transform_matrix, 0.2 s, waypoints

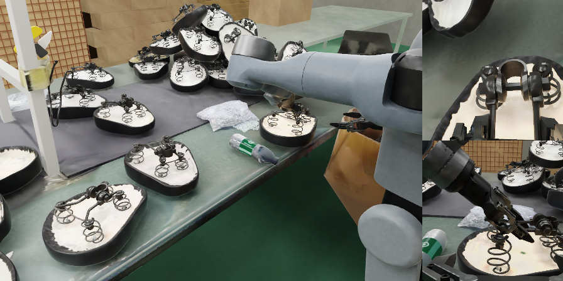R 367 -217 176, 96 13 -24, 14 -99 2, 103. L 578 -244 111, 29 -69 -66, -96 -23 -18, 49. Camera -161 756 661, 69 -53 -49, -61 -79 1
right matrix: 0.236 0.143 0.961 0.367 0.052 -0.990 0.134 -0.217 0.970 0.018 -0.241 0.176; gripper: 0.103
left matrix: 0.030 -0.955 0.294 0.578 -0.682 -0.234 -0.693 -0.244 0.731 -0.180 -0.659 0.111; gripper: 0.049

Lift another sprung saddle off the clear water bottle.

left matrix: 0.018 -0.956 0.294 0.578 -0.671 -0.229 -0.705 -0.246 0.742 -0.184 -0.645 0.108; gripper: 0.007
